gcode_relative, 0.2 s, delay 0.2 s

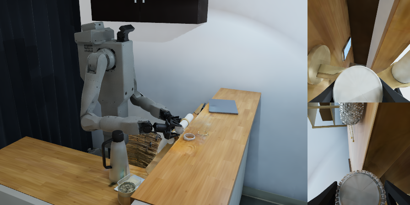R 636 -326 208, 87 47 -18, -18 -5 -98, 62. L 592 -110 116, 76 -64 -13, 16 -1 99, 49. Base. Head 0 40. Camera 1034 -1834 960, -33 88 -34, 94 35 0

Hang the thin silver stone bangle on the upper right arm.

T1 G91 G1 X0.0 Y2.9 Z-0.2 A0.7 B0.0 C0.1 S56.5
T2 G91 G1 X0.0 Y0.0 Z0.0 A0.0 B0.0 C0.0 S45.3
